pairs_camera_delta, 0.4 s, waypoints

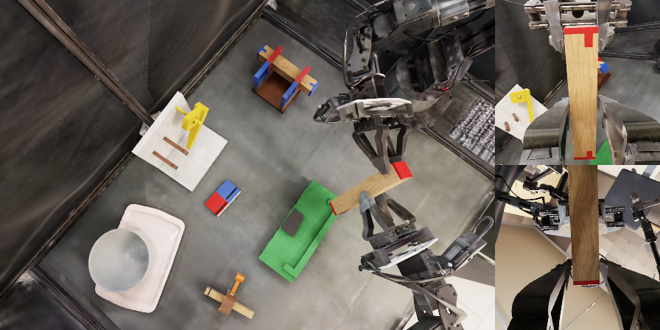R 232 2 512, 15 99 -7, 84 -9 54, 28. L 214 53 548, -32 -89 31, 83 -11 55, 28. Camera 766, 0 -18 -98

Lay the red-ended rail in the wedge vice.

R: position x=+1 y=-1 z=-1 rotation rx=+0.0 ry=+0.0 rz=-0.6 grip=+13 | L: position x=-2 y=+1 z=+0 rotation rx=-0.3 ry=+0.1 rz=-0.2 grip=-28
